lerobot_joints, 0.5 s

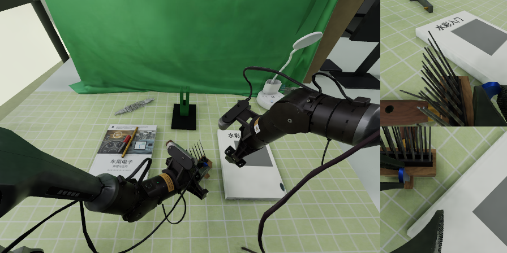R joints 35 88 -62 -7 48 -9, 298 -117 126, 32 12 -94, 70 -69 15, 98. L joints -51 102 -27 -1 -46 -4, 256 -11 72, 58 -70 -41, -73 -68 13, 17. Camera 13 38 515, 67 -2 -74, 1 -100 4
{"right_j1.pos": 34.7, "right_j2.pos": 88.3, "right_j3.pos": -61.5, "right_j4.pos": -6.8, "right_j5.pos": 48.2, "right_j6.pos": -8.8, "right_grip.pos": 99, "left_j1.pos": -50.6, "left_j2.pos": 102.5, "left_j3.pos": -27.0, "left_j4.pos": -1.1, "left_j5.pos": -45.6, "left_j6.pos": -4.0, "left_grip.pos": 18}

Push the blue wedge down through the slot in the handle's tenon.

{"right_j1.pos": 34.7, "right_j2.pos": 88.3, "right_j3.pos": -61.5, "right_j4.pos": -6.8, "right_j5.pos": 48.2, "right_j6.pos": -8.8, "right_grip.pos": 99, "left_j1.pos": -50.3, "left_j2.pos": 103.0, "left_j3.pos": -26.9, "left_j4.pos": 0.0, "left_j5.pos": -46.8, "left_j6.pos": -4.5, "left_grip.pos": 0}
